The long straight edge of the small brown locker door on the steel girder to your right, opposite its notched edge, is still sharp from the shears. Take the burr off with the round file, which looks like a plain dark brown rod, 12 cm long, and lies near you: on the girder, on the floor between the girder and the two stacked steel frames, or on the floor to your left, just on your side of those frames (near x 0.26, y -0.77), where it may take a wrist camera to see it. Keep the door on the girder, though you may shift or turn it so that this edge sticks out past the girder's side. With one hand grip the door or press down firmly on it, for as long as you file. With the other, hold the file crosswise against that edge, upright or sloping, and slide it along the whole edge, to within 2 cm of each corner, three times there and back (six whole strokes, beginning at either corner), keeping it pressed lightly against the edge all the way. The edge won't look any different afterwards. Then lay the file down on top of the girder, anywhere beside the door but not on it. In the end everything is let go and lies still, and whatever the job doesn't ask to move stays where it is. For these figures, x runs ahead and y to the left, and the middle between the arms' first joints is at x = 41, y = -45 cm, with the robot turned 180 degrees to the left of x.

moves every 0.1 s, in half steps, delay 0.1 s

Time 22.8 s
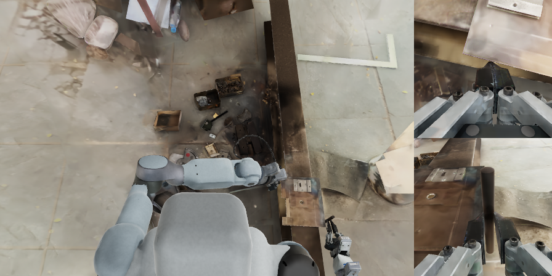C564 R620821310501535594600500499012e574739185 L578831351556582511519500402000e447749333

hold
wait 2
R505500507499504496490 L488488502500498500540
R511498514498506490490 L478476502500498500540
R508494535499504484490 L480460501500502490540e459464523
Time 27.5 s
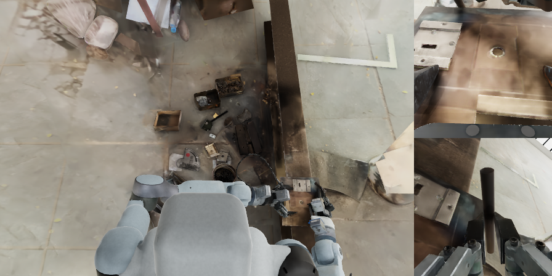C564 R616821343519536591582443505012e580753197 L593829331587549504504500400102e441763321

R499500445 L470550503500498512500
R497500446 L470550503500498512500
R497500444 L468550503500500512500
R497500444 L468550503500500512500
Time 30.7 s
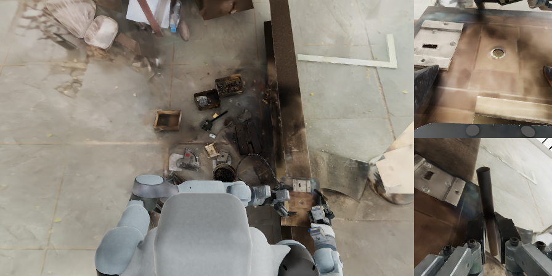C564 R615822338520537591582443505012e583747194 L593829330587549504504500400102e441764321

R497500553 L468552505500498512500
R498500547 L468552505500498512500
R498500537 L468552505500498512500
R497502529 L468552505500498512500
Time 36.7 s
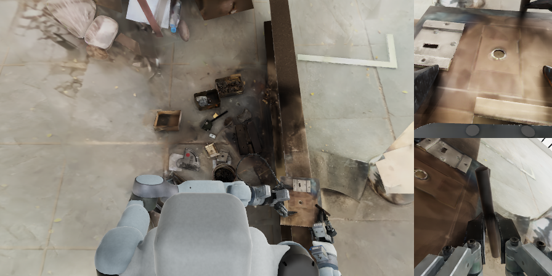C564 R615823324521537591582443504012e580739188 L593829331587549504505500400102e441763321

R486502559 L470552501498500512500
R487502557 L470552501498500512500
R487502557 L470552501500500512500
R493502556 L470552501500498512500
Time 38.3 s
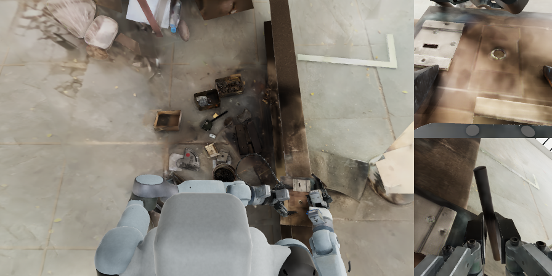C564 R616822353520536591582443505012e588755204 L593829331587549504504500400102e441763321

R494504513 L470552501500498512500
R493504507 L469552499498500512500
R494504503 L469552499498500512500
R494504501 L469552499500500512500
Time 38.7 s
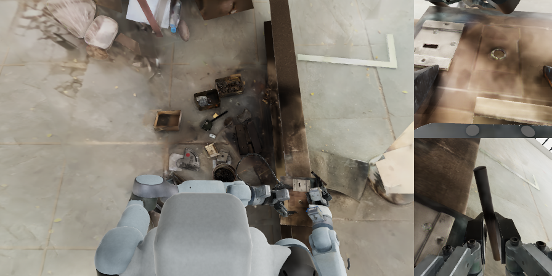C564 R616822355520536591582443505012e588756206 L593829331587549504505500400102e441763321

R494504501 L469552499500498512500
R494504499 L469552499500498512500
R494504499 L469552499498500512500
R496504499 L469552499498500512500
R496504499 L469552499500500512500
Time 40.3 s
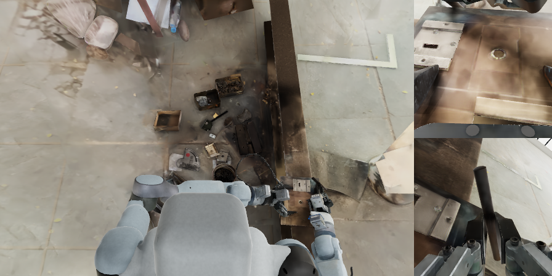C564 R615822348517536592584445506012e587752200 L593829331587549504505500400102e441764321

R496504442499500504490 L470552501500500512500
R494504442499500504490 L470552501500500512500
R494508442499500504490 L470552501500498512500
R492506442 L470552501498498512500
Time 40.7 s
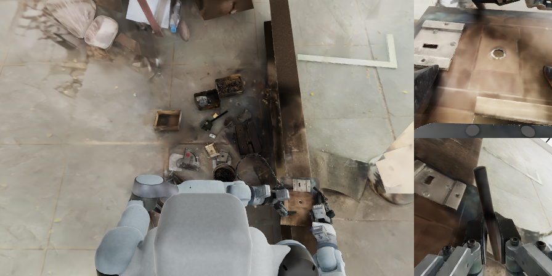C564 R615822337517537592585448505012e585746194 L593829331587549504504500400102e441763321

R494508440497500505490 L469552499498498514500
R494508440497500505490 L469552499500500514500
R492508442499500504490 L470552501500500512500
R492506442499500504490 L470552501500500512500
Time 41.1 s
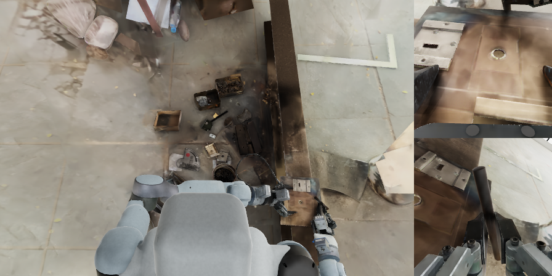C564 R614822327516536592586450505012e582739189 L593829331587549504505500400102e441763321

R496508440497500505490 L470552501500500512500
R498508438 L470552501500498512500
R500506439 L470552501500498512500
R501506443 L470552501500498512500
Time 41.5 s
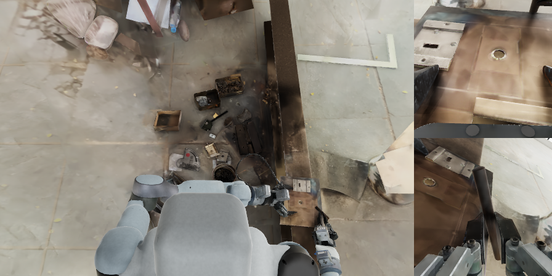C564 R613822316515537592588452505013e579734184 L593829331587549504504500400102e441763321

R502504449 L470552501500500512500
R502504461 L470552501498500512500
R502502473 L470552501498500512500
R502502486 L470552501500498512500
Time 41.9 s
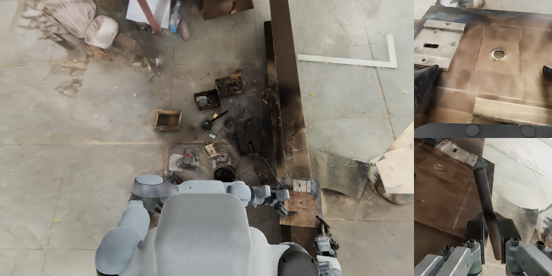C564 R612822308515538591588453505013e577729182 L593829331587549504504500400102e441763321

R503500493 L470552501500498512500
R505502505 L470552501500498512500
R504502512 L470552501500498512500
R503500528 L470552501500498512500
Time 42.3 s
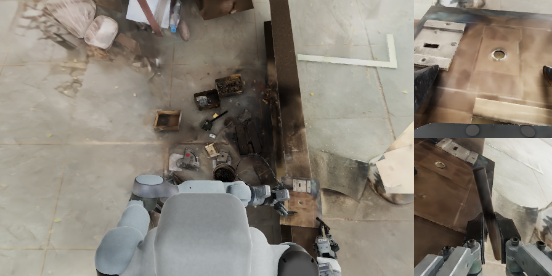C564 R613823307515538591588452505013e576729182 L593829331587549504504500400102e441764321

R501498542 L470552501498500512500
R497496555 L470552501498500514500
R496496560 L470552501500500514500
R498496561 L470552501500498512500
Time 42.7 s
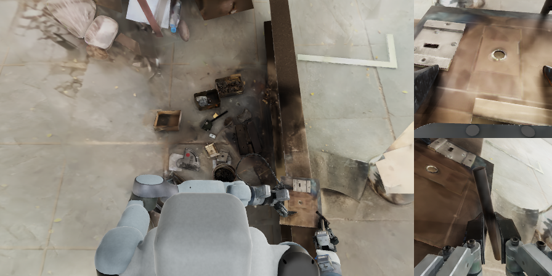C564 R614823315516539591588452505013e578733184 L593829331587549504504500400102e441763321

R496496560 L470552501500498512500
R494498560 L470552501500498512500
R490500561 L470552501500500512500
R490500561 L470552501498500512500
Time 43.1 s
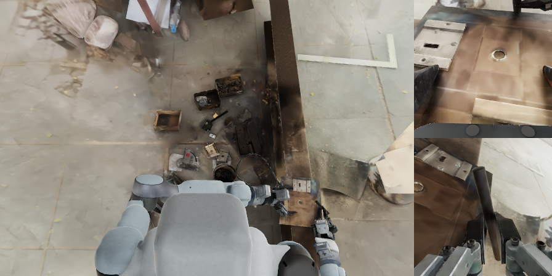C564 R615823325516538591587452505013e582739188 L593829331587549504505500400102e441763321

R491500558 L470552501498500512500
R495498558 L470552501500498512500
R497498555 L470552501500498512500
R497498555 L469552499500498512500
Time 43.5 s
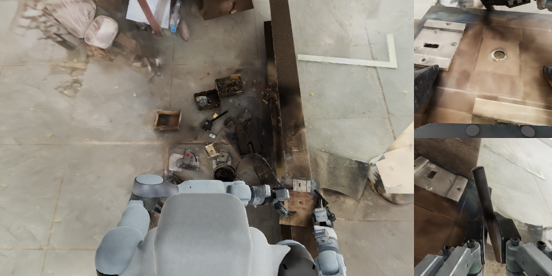C564 R615823336516538591587452505013e585745194 L593829331587549504504500400102e441763321

R497500555 L469552499500500512500
R497500553 L469552499498500512500
R498500547 L469552499498500512500
R498500537 L469552499500500512500
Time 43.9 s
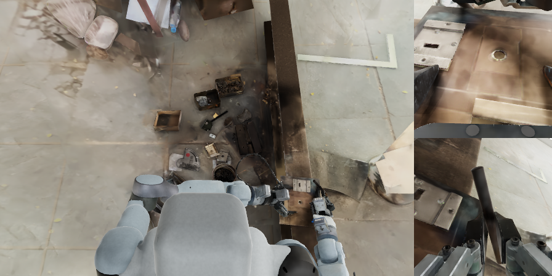C564 R616822346516538591587452505013e588750200 L593829331587549504505500400102e441763321

R499500529 L469552499500500512500
R498500525 L469552499498500512500
R497502521 L469552499498500512500
R493504519 L469552499500498512500
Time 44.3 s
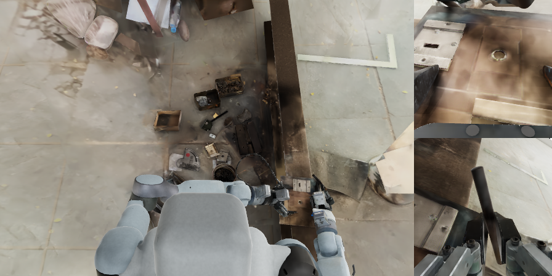C564 R616822352515538591587452505013e589753204 L593829331587549504504500400102e441763321

R492504515 L469552499500498512500
R494504515 L469552499498500512500
R496502515 L469552499498500512500
R496502513 L469552499498500512500
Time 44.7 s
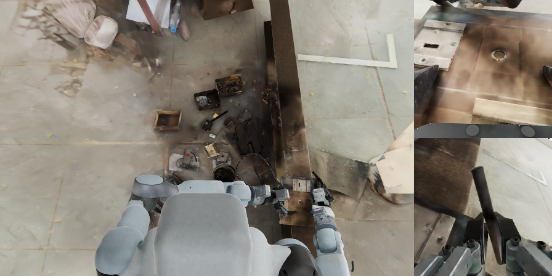C564 R616822355516537591587452505013e590755205 L593829331587549504505500400102e441763321

R495502507 L471552499500500512500
R496502503 L471552499500500512500
R496502501 L469552499498500512500
R496502501 L469552499498500512500
R496502501 L471552499500500512500
R496502501 L471552499500498512500
R496502501 L471552499500498512500
R496502501 L471552499498500512500
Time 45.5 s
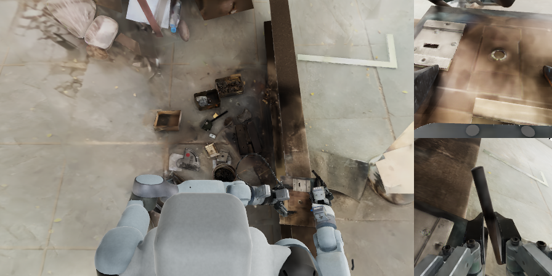C564 R616822356515538591587452505013e590755206 L593829331587549504505500400102e441763321

R496502501 L469552499498500512500
R496502501 L469552499498500512500
R496502501 L471552499500498512500
R496502501 L471552499500498512500
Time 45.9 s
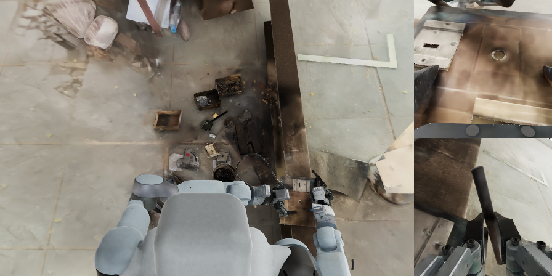C564 R616822356515538591587452505013e591755206 L593829331587549504505500400102e441763321

R508488501500492500490 L469552499500500512500
R523472502498486500490 L469552499498500512500
R516468512498466498490 L469552499498500512500
R508468523501452496490 L469552499500500512500
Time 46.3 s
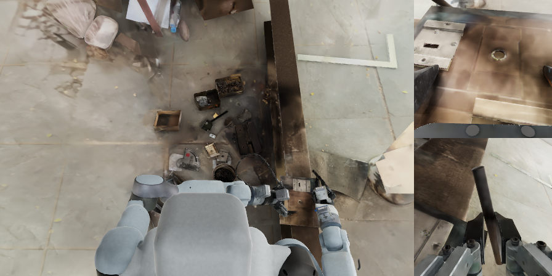C564 R616820357505539592587453515013e596752208 L593829331587549504505500400102e441763321

R506474525499448492490 L475544498500500510500
R504478526496448490490 L480538499499500506500
R505470530498446486490 L486526500500500502500e491516483
R505474530497448484490 L492516499500498498500e490518479
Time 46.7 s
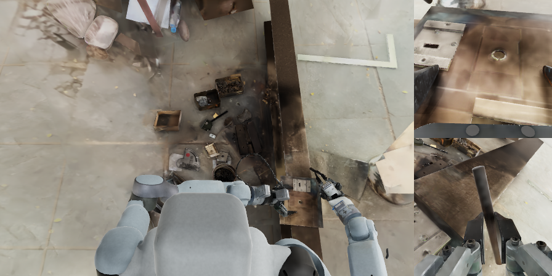C564 R613815360471541586573451548013e612743219 L593829331588548504504500400102e441764321

R503476532497450480490 L498502500499498494500
R500474535496452476490 L504486501500500490500
R493478534493454471490 L507466505500500486500
R489484532493454469490e528484583 L507456505499498482500
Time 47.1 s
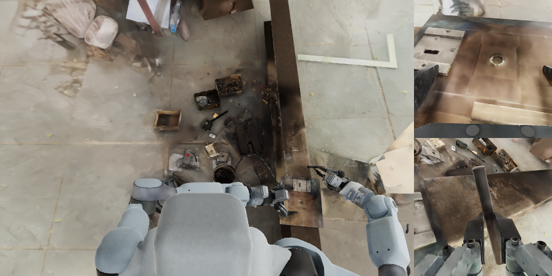C564 R610812364448551568542446573013e624736236 L594826331591542504504500400102e439766318

R483492531492456467490e517496576 L468460503500498488500e451508486
R482494536494458464490 L429468500e421502487
R476492537493462461490 L409470503
R474492537491464459490 L415462498
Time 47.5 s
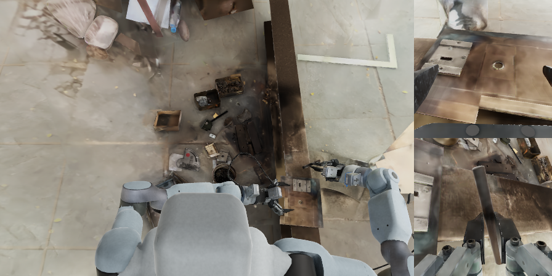C564 R606814368445570545502447585013e627734251 L586819332593536505506500400102e429766316

R465490536491466457490 L431466497
R464490538492470455490 L441472502
R462490537492474455490 L460480501
R459492535490476453490 L468488503e468496489
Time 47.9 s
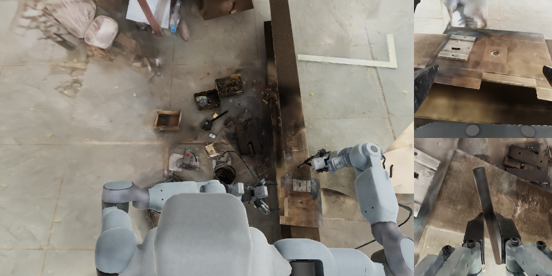C564 R602816371464590526467462587013e627736264 L572813331593536505505500400102e415763316

R459492535490480451490 L480492501e480500489
R458492537490484451490e474514589 L486498500
R464508530494488463490e482502574 L494500499
R476526524496490474490 L496502501
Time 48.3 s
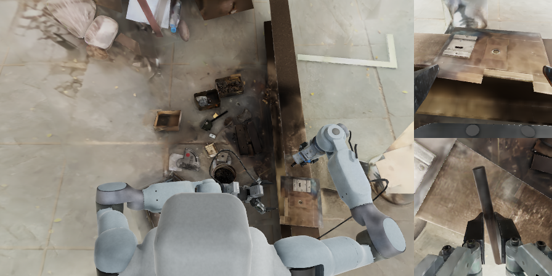C564 R596818376494599513448486584013e622742278 L569811332593536505505500400102e411763314

R489538510498496486490 L496504501
R493536509e500492514 L496504501
R503524506e510480509 L496504501
R507514505
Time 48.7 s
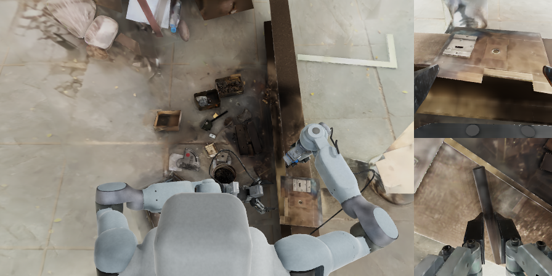C564 R593826377503599511444493582013e620742284 L569811332593536505505500400102e411762314

R504504510
R502502510
R499500508e507480507
R499502506e510476509
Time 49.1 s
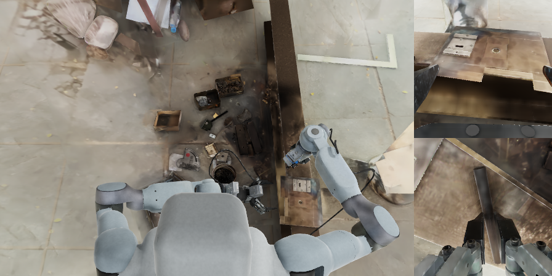C564 R594827377503599511444492582012e621741284 L569812332593536505505500400102e411762314

R503502504
hold
hold
hold
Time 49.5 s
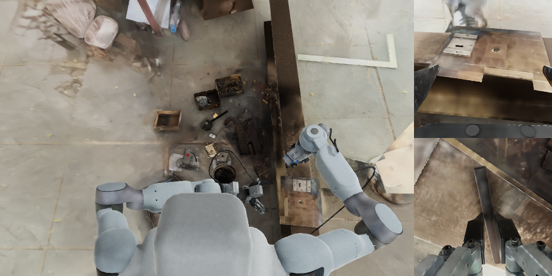C564 R594827377503599512444492582012e622738285 L569812332593536505505500400102e411762314

hold
R502502502500500500516
R502502502500500500516
R500500502500502500514
R497496507
R499496504
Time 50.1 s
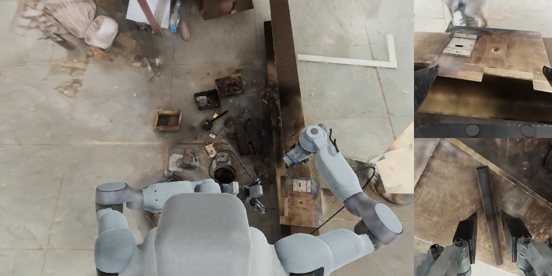C564 R594828377503599511444493583027e622738285 L569812332593536505505500400102e411762314

R501496504
R500498502
R500490502
R500482502
R500460502
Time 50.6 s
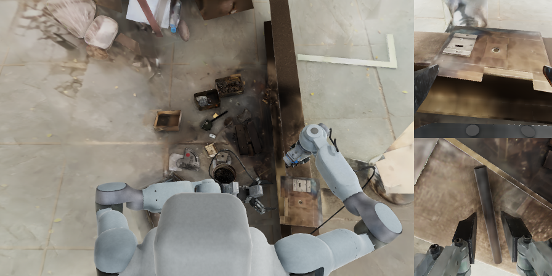C564 R594827377503599511444493583027e622738286 L569812332593536505505500400102e411762314

R500446500e518464499
R498426500e522452498
R499414496
R497426496
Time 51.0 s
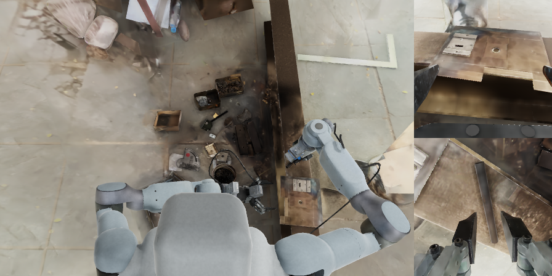C564 R594816377503599511445493583027e624732286 L569812332593536505505500400102e411762314

R496444499
R495468497e512468498
R498478500e512466500
R502490500
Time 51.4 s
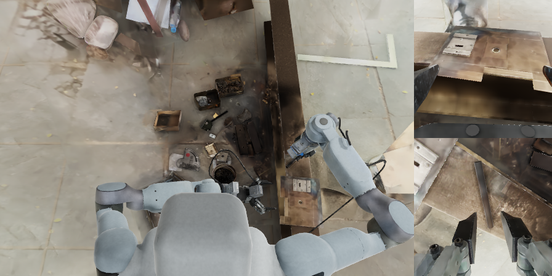C564 R593806376503599511444492583027e626727285 L569812332593536505505500400102e411762314

hold
hold
hold
hold
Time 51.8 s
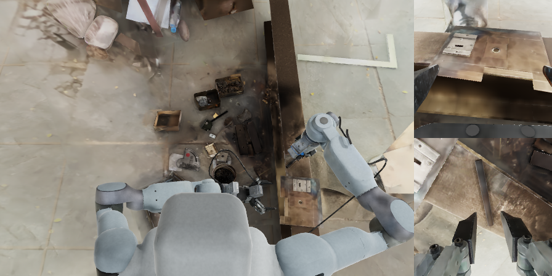C564 R594805376503599511444492583027e627725286 L569812332593536505505500400102e411762314

hold
hold
hold
hold
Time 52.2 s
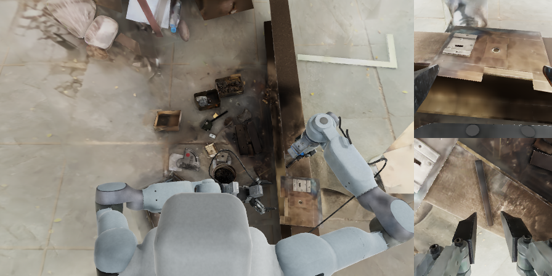C564 R594805376503599511444492583027e627725286 L569812332593536505505500400102e411762314

hold
hold
hold
hold
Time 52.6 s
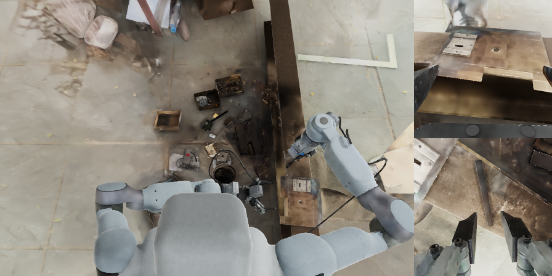C564 R594805376503599511444492583027e627725285 L569812332593536505505500400102e411762314

hold
hold
hold
hold
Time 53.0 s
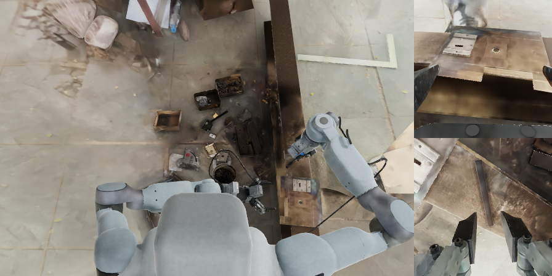C564 R594805376503599511444492583027e627725285 L569812332593536505505500400102e411762314

done
